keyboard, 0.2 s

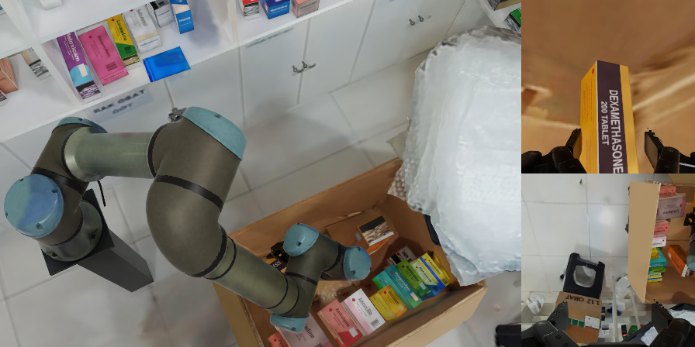R 201 725 -194, 44 88 20, -45 1 89, 88. L 41 1331 232, -56 82 12, -46 -42 78, 68. Camera 1853, 0 93 35, 100 0 0

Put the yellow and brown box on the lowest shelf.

L> a3 f10 w1 x1
